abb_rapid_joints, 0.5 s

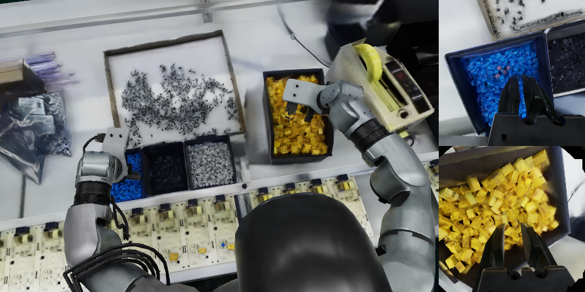R joints -77 -42 54 38 8 34 51, 416 -178 117, 42 14 -90, 85 -42 33, 21. L joints -62 59 -43 35 -54 64 -19, 328 272 58, 28 -9 -95, -22 -97 3, 7. Camera 64 81 798, 37 -5 -93, -13 -99 0
T_ROB_R: MoveAbsJ [-77.4,-42.4,54.2,38.2,8.2,33.9,50.8], vmax, fine, tool0;
T_ROB_R: g_MoveTo 20.7;
T_ROB_L: MoveAbsJ [-62.5,58.7,-42.8,35.4,-53.7,64.3,-19.3], vmax, fine, tool0;
T_ROB_L: g_MoveTo 7.2;

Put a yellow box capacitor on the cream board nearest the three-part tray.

T_ROB_R: MoveAbsJ [-74.9,-36.0,54.5,50.9,7.1,24.4,46.7], vmax, fine, tool0;
T_ROB_R: g_MoveTo 20.1;
T_ROB_L: MoveAbsJ [-57.0,77.7,-44.4,2.9,-58.6,66.7,-32.3], vmax, fine, tool0;
T_ROB_L: g_MoveTo 1.9;
